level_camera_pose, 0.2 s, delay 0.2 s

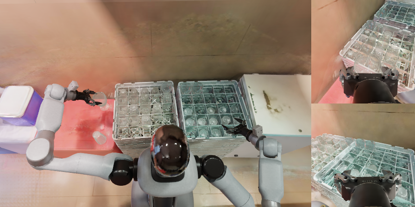R 465 1057 431, -37 58 72, 89 1 45, 101. L -392 1035 593, 54 78 32, 52 -1 -86, 88. Camera 1942, 0 88 47, 100 1 0
R616764358463558572589501545101 L402759398554578532552499414088

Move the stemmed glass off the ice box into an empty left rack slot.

L429751388560578521533500406048
